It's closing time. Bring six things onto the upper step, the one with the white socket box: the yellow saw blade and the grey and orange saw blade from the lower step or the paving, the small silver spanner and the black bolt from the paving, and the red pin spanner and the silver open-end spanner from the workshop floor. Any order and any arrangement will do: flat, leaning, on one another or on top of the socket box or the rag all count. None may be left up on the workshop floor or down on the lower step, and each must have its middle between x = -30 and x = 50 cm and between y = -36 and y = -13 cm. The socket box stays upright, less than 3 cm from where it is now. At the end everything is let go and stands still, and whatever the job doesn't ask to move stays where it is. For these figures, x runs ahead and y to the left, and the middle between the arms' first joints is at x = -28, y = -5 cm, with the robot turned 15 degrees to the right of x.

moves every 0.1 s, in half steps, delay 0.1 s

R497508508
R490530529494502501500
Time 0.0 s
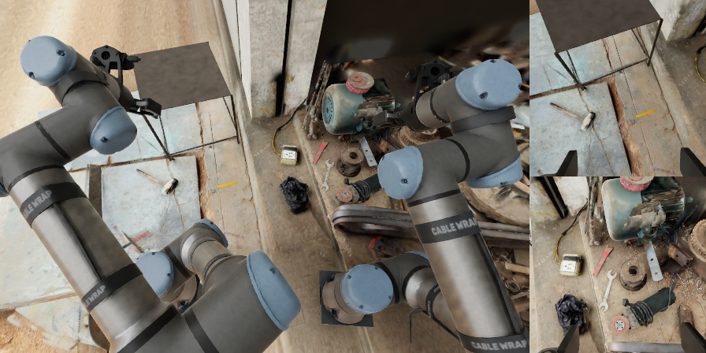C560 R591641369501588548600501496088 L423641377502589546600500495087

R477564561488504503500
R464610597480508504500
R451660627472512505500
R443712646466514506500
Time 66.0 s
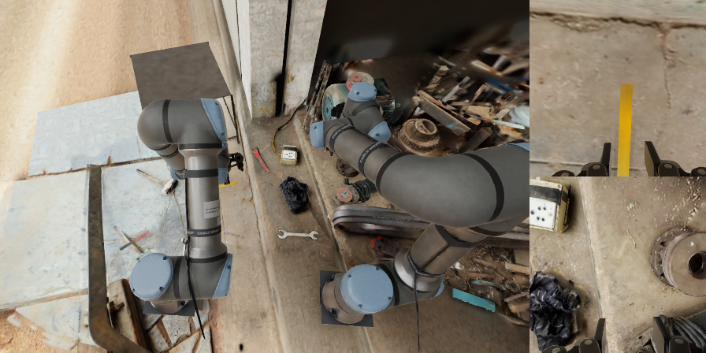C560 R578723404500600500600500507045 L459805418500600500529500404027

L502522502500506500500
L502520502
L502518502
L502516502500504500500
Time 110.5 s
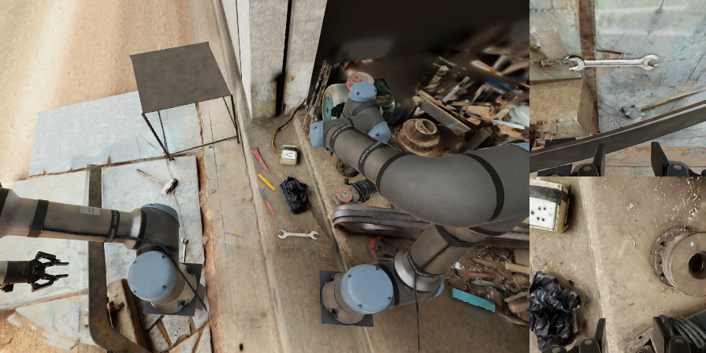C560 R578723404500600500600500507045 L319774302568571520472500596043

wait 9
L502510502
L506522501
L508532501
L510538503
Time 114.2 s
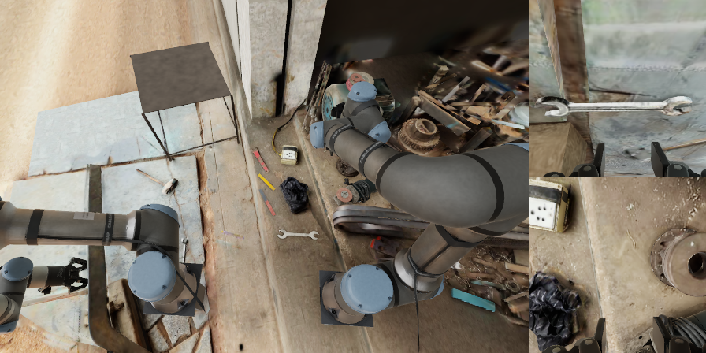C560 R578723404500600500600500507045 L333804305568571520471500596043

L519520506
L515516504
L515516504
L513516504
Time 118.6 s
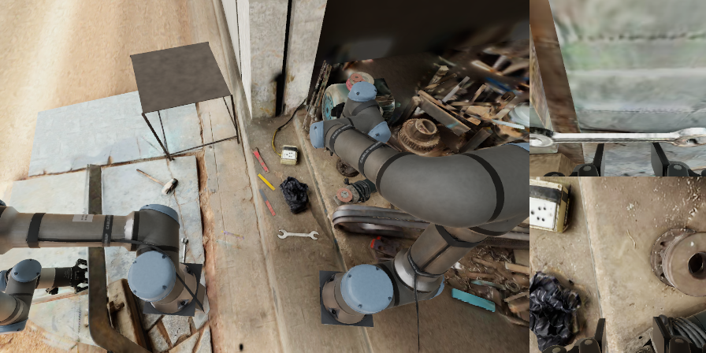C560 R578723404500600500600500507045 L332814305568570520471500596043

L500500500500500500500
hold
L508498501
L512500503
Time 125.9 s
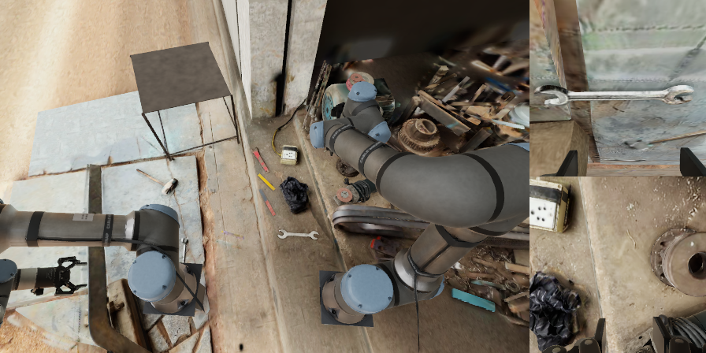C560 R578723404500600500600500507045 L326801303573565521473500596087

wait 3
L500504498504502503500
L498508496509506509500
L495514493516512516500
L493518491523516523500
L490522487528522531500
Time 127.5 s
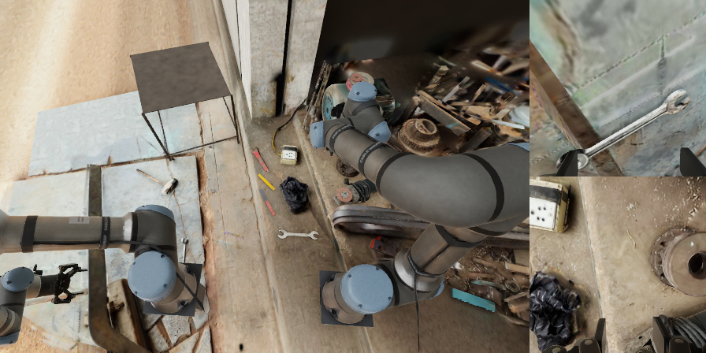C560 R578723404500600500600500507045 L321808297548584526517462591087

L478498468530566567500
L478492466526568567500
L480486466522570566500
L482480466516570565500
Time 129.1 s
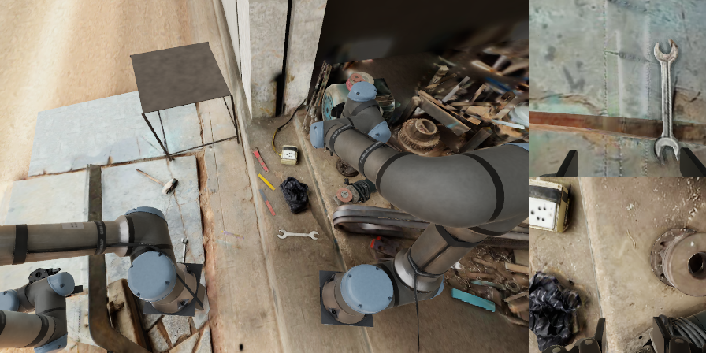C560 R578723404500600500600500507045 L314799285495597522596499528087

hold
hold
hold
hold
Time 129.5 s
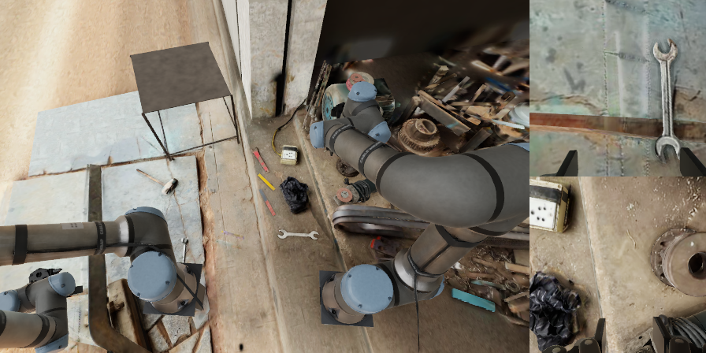C560 R578723404500600500600500507045 L314798285494597522596500527087

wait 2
L497508506
L494514515
L491522521
L489528528
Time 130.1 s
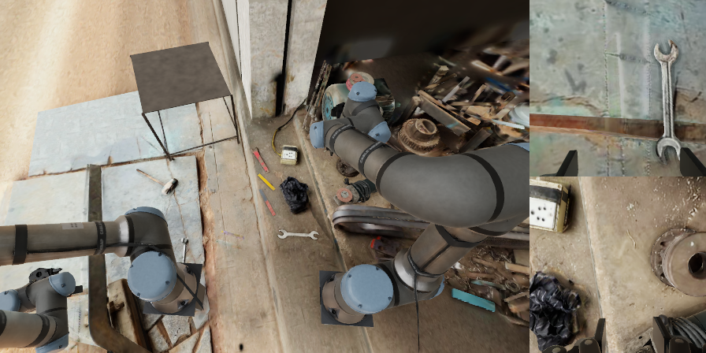C560 R578723404500600500600500507045 L314799286494597522596500527087

L488532530
L486534532
L486534532
L486534534
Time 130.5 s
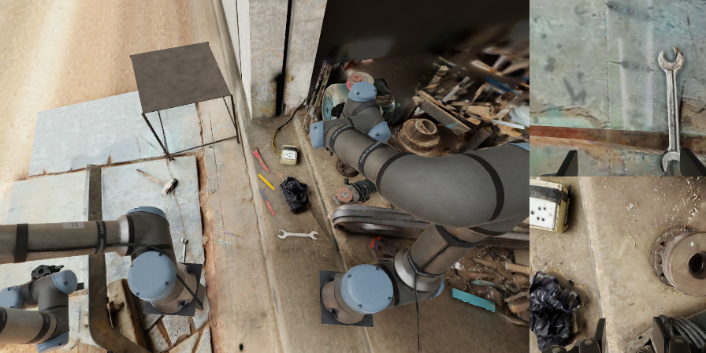C560 R578723404500600500600500507045 L312802289494597522596500527087

L486534534
L486534534
L486534534
L488536534
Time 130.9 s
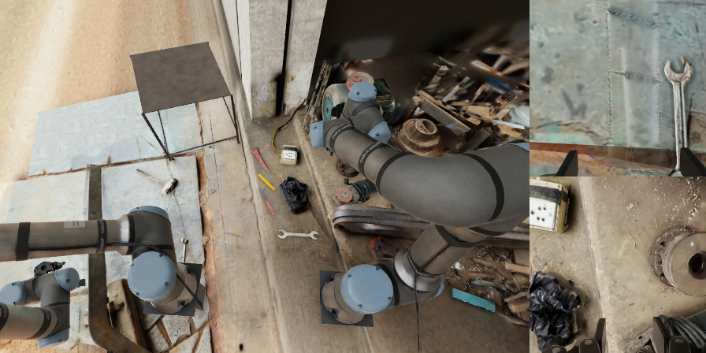C560 R578723404500600500600500507045 L310806293494597522596500527087

L490536531
L492538531
L499538528
L507536525
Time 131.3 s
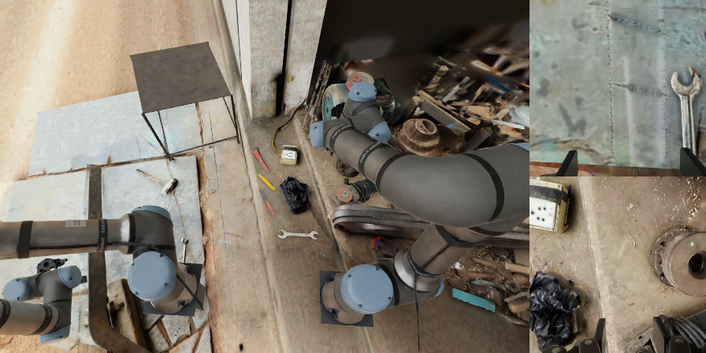C560 R578723404500600500600500507045 L309810297494597522596500527087

L510530519
L516526514
L520524512
L521522509
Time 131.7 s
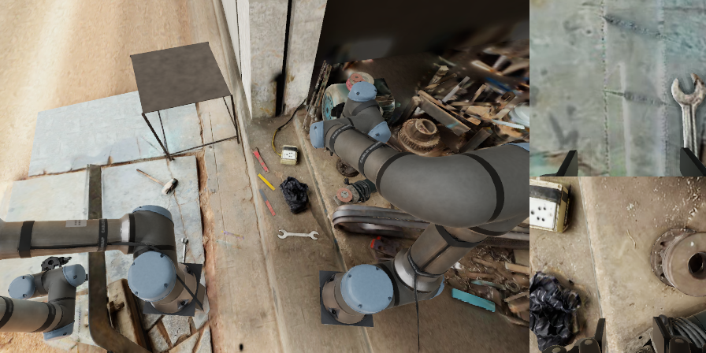C560 R578723404500600500600500507045 L310813299494597522596500527087

L519518508
L521514507
L521512506
L521510507
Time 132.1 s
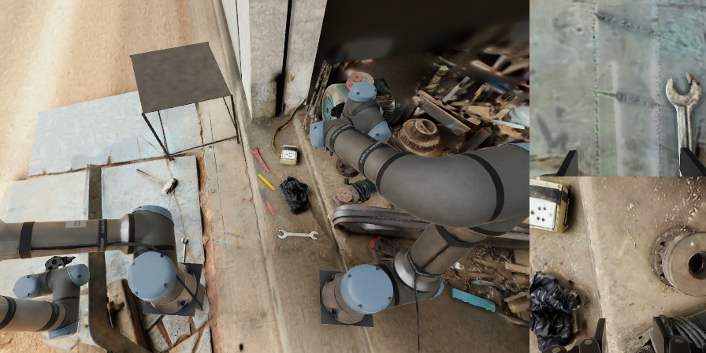C560 R578723404500600500600500507045 L312815299494597522596500527087

L519508506
L519508506
L519506506
L519506506
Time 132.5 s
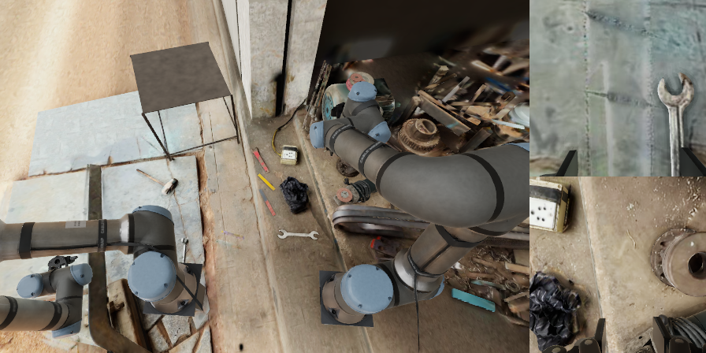C560 R578723404500600500600500507045 L314815300494597522596500527087

L517504506
L517504504
L513504504
L513504504
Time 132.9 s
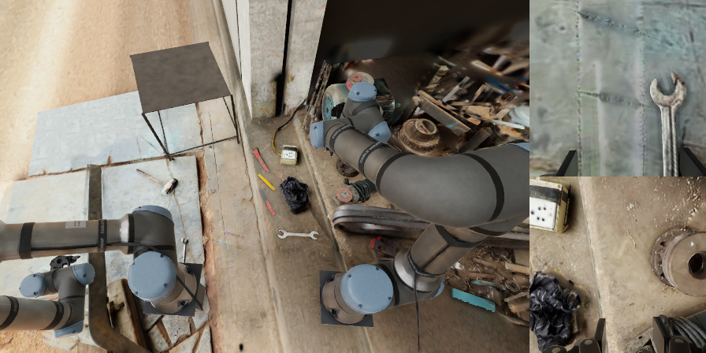C560 R578723404500600500600500507045 L315815300494597522596500527087

L513506504
L513506504
L510506503
L510506503
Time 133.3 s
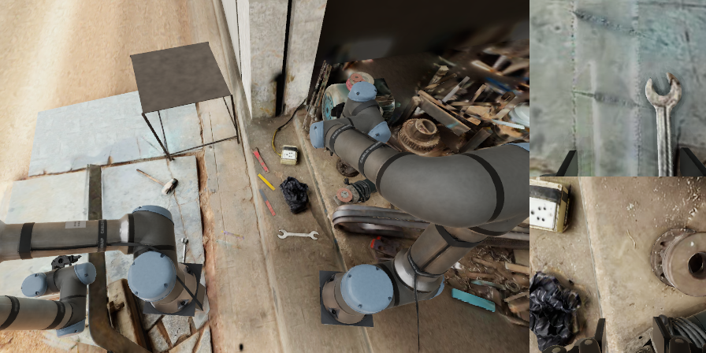C560 R578723404500600500600500507045 L316816301494597522596500527087

L510506503
L510508503
L508510503
L508510503
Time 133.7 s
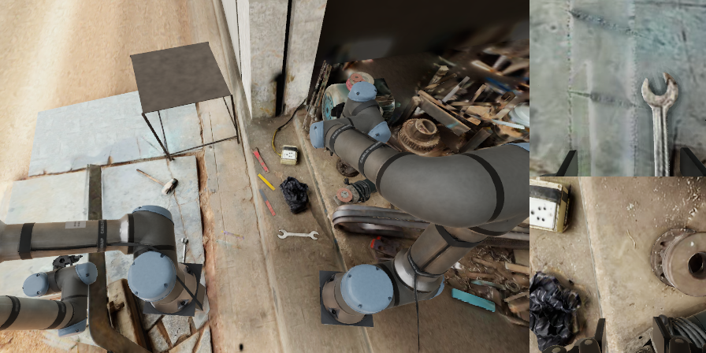C560 R578723404500600500600500507045 L317816301494597522596500527087

L506512503
L506512501
L504510501
L504508501
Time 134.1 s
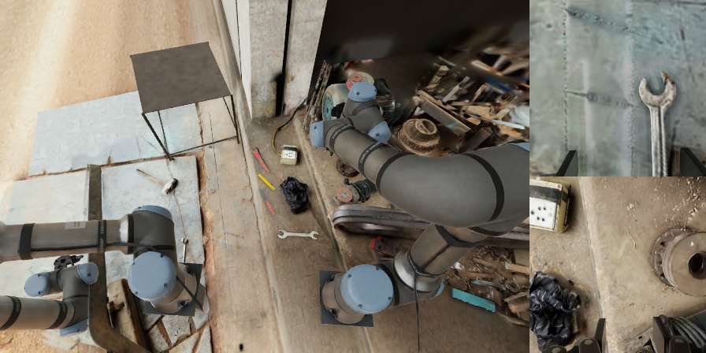C560 R578723404500600500600500507045 L318817301494597522596500527087

L502506502
L502504502
L502504502
hold
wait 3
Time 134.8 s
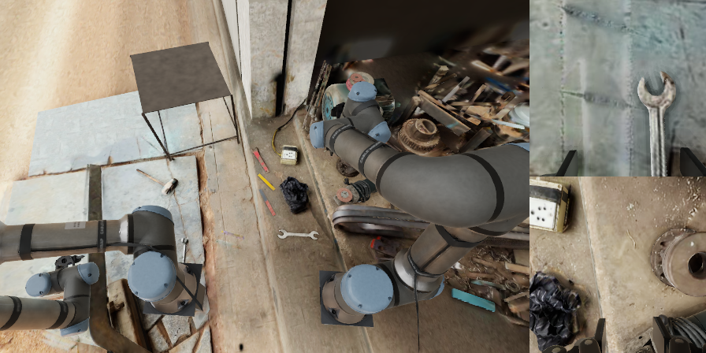C560 R578723404500600500600500507045 L318818301494597522596500527087

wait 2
L498498498
L498498498
L496498497
L494498497
L492496497498500502500
L489496495
L487496496
L485496496
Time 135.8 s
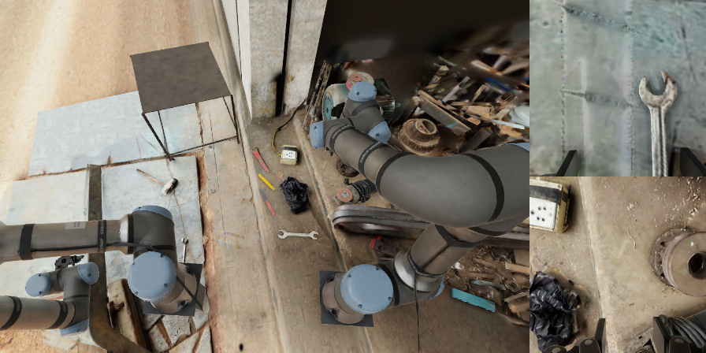C560 R578723404500600500600500507045 L317818301494597522596500527087

L483496496
L483496496499500504500
L483496496
L483496496
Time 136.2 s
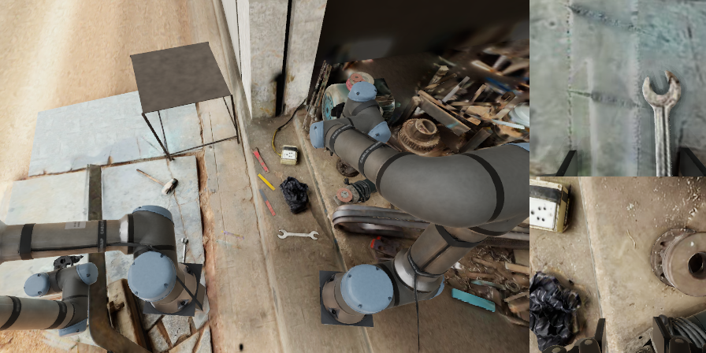C560 R578723404500600500600500507045 L316818301493597521596501527087

L483496496
L500500500500500500500
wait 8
L502498500
L504494501
L504490500
L504488498
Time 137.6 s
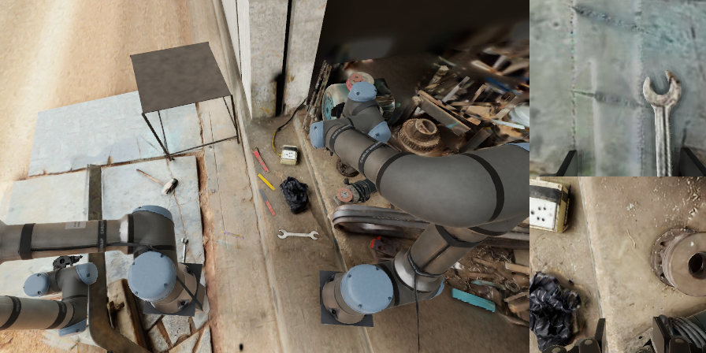C560 R578723404500600500600500507045 L316818301493597521596501527087

L493486491
L484486486
L482488484
L477484481496500499483
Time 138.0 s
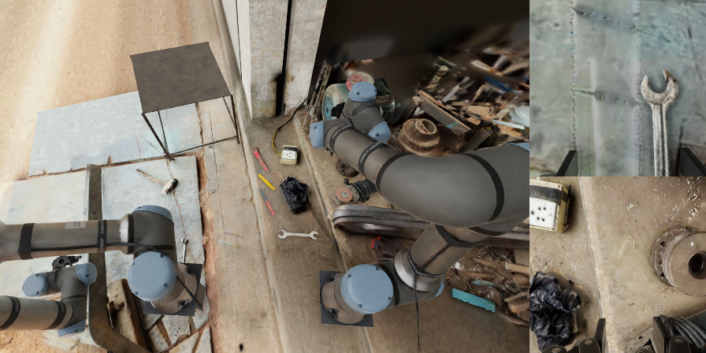C560 R578723404500600500600500507045 L315816300493597521596501527087

L475478477494500497483
L479480480494500497483
L481474480489500495490
L486468482485500496464
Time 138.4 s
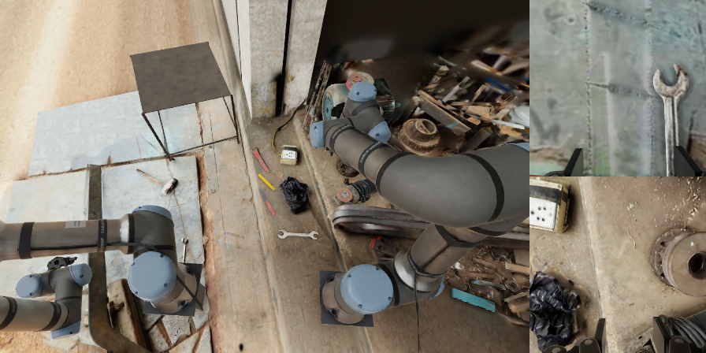C560 R578723404500600500600500507045 L313814297494598519596500527069

L490472485487500496474
L494468483485500496474
L498464482483500496474
L500470484485500496483
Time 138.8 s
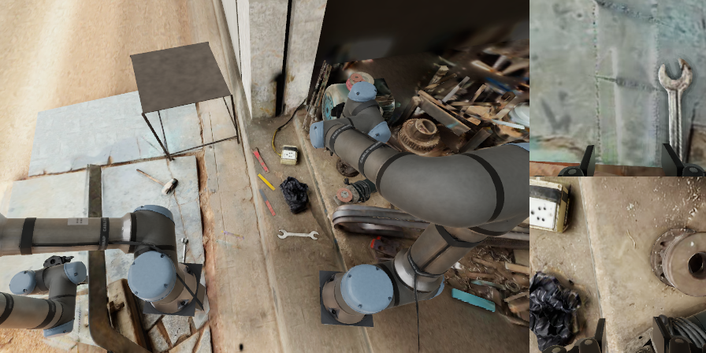C560 R578723404500600500600500507045 L312811295496599513596500527044

L501476488490500497500
L501484494494500499500
L500490496
L500494498
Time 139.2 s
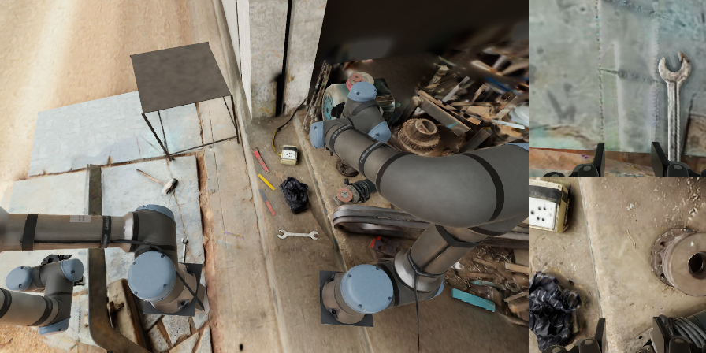C560 R578723404500600500600500507045 L312808294498600509596500527043

hold
hold
L509472477494500499500
L534424433485500496500
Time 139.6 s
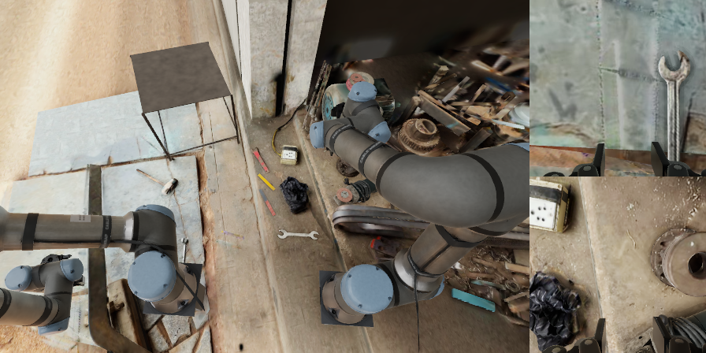C560 R578723404500600500600500507045 L312808293498600508596500527043

L548400412481500494500
L543412422483500494500
L532438446489500495500
L520464469494500499500
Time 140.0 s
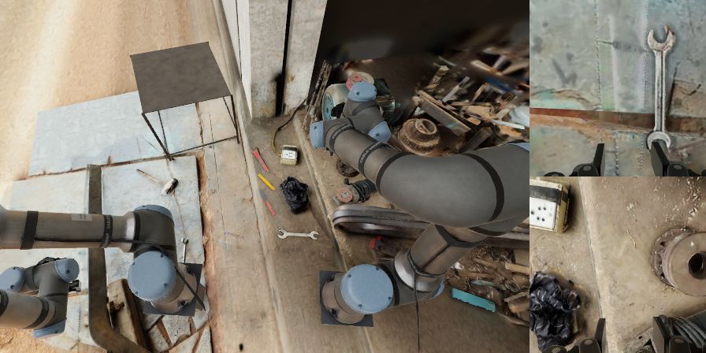C560 R578723404500600500600500507045 L317797284500600501596500527043

L510484485
L505492491
L501498496
hold
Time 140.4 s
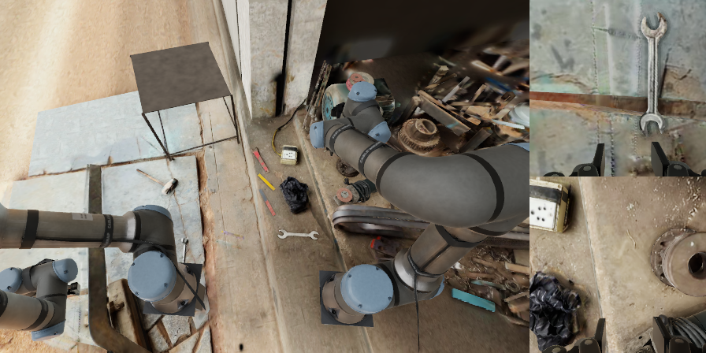C560 R578723404500600500600500507045 L318795283500600500596500527043

hold
hold
hold
hold
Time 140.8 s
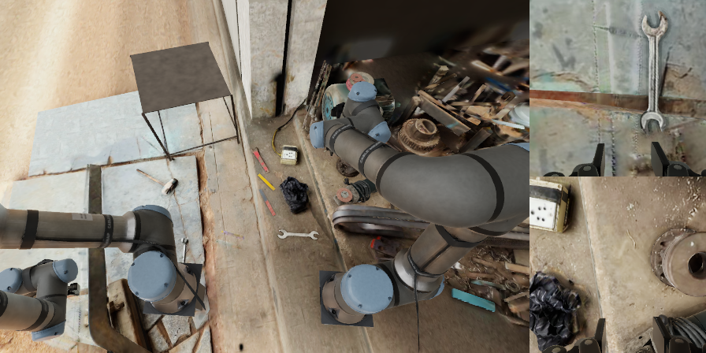C560 R578723404500600500600500507045 L318795282499600500596501527043

hold
L499512506
L499522510
L498530514
L498536516
L498538518
L498540518
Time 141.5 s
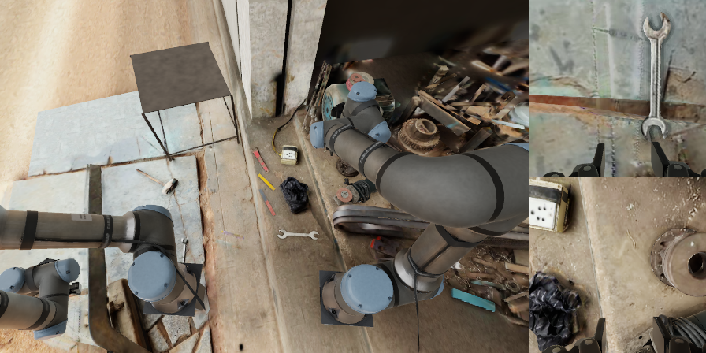C560 R578723404500600500600500507045 L318799284500600500596500527043

L498542518
L496542519
L498542518
L498542518
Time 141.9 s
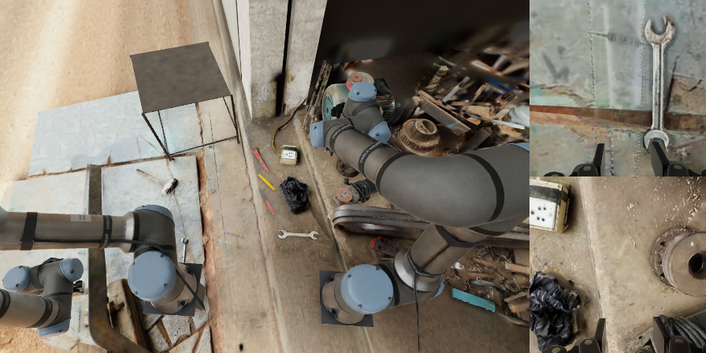C560 R578723404500600500600500507045 L317804286500600500596500527043

L500532514
L504532514
L507530511
L507526509
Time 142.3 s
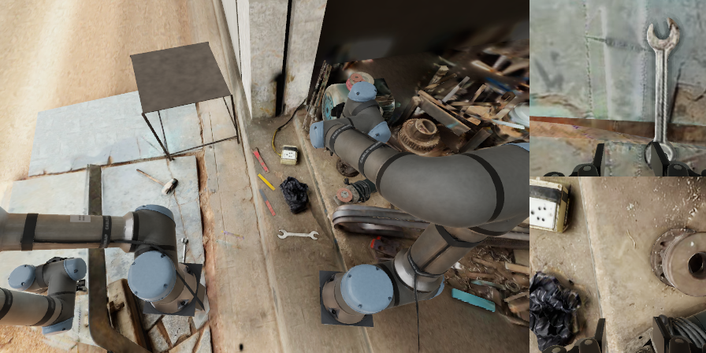C560 R578723404500600500600500507045 L317808288500600500596500527043

L511526507
L511526507
L513524504
L511520505
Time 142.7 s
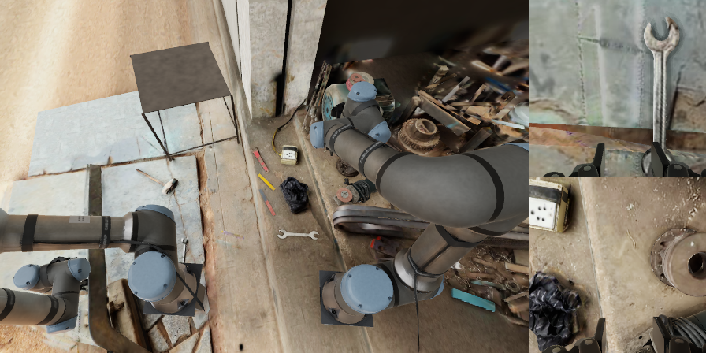C560 R578723404500600500600500507045 L318811289500600500596500527043

L513516504
L515514504
L517512504
L517510504
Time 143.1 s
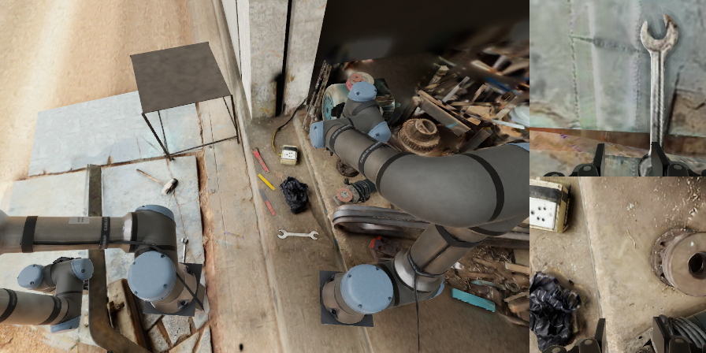C560 R578723404500600500600500507045 L320813289499600500596501527043

L517506504
L515504504
L515502504
L515502504
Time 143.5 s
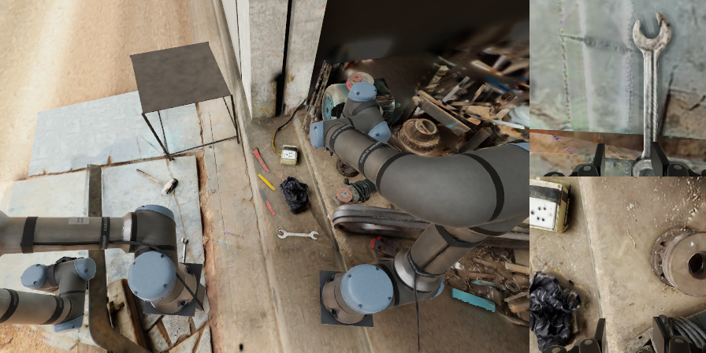C560 R578723404500600500600500507045 L321814289499600500596501527043

L515502504
L513502504
L513502504
L513502504
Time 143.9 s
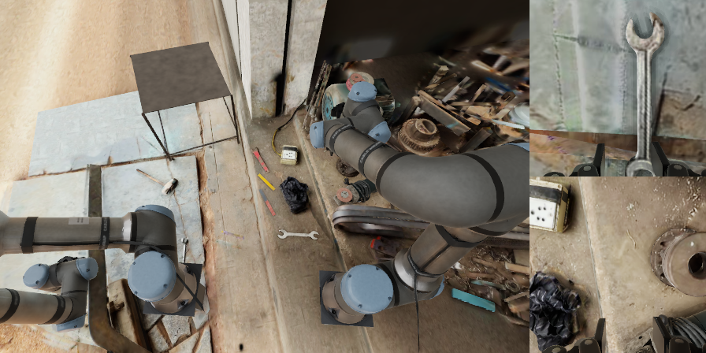C560 R578723404500600500600500507045 L323814290499600500596501527043

L511502505
L510500503
L510500503
L510500503
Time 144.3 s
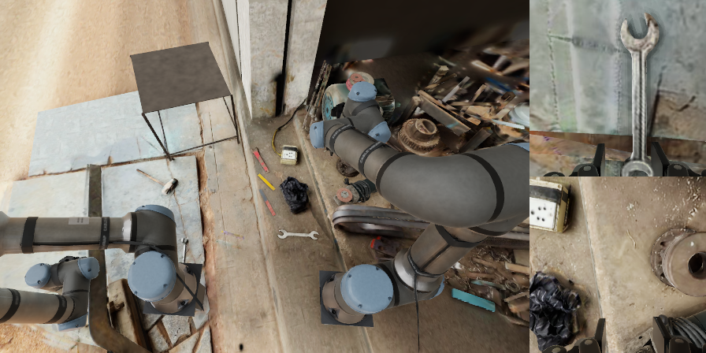C560 R578723404500600500600500507045 L324814290499600500596501527043

L510502503
L510504503
L508504503
L508506503
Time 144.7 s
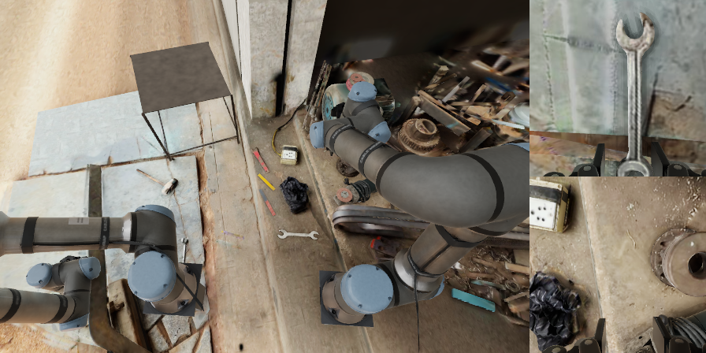C560 R578723404500600500600500507045 L325814290499600500596501527043

L508504503
L506504503
L506502501
L504502501
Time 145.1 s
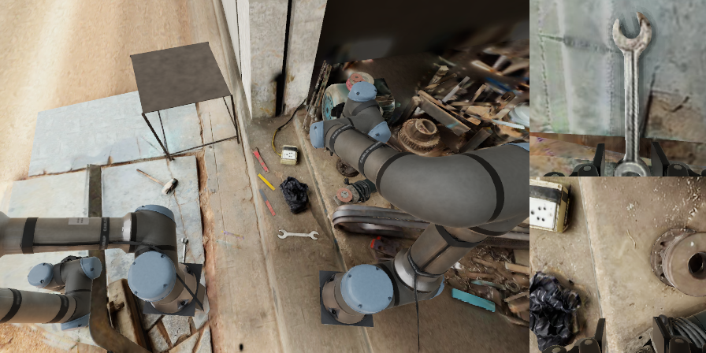C560 R578723404500600500600500507045 L325814291499600500596501527043

L504502501
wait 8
L498502498
L498504498
L498506498
L498506498
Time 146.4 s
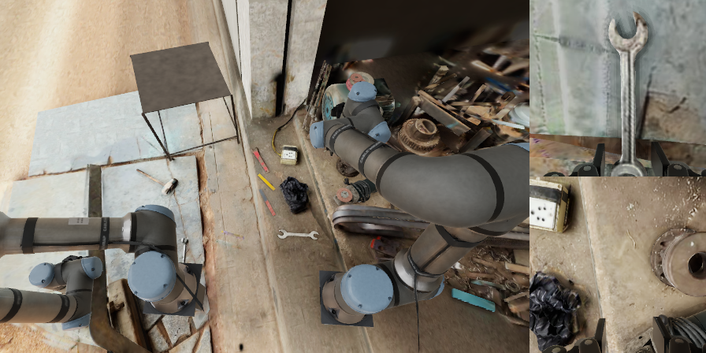C560 R578723404500600500600500507045 L326815291500600500596500527043

L498504500
hold
hold
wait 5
L502500500500500500460
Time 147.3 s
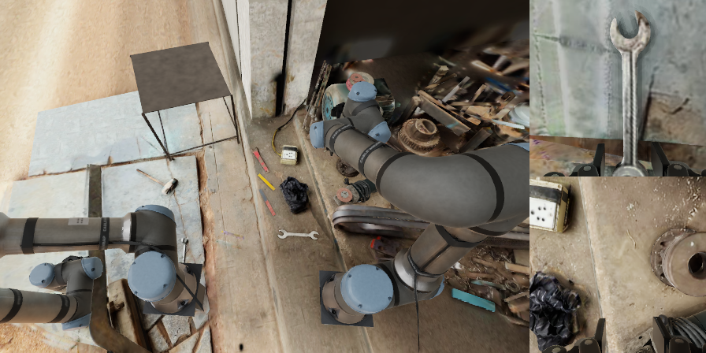C560 R578723404500600500600500507045 L325816291500600500596500527043

L502500500500500500460
L502500500500500500460
hold
L500498500500500498465
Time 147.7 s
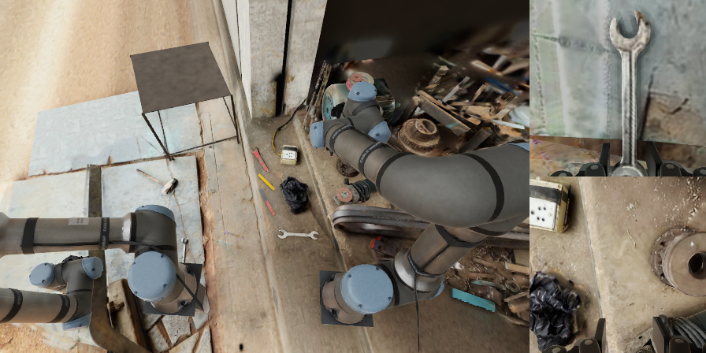C560 R578723404500600500600500507045 L326816291500600500596500527033

L500492498500500500466
L500494498500500500466
L500494498500500500467
L500496500
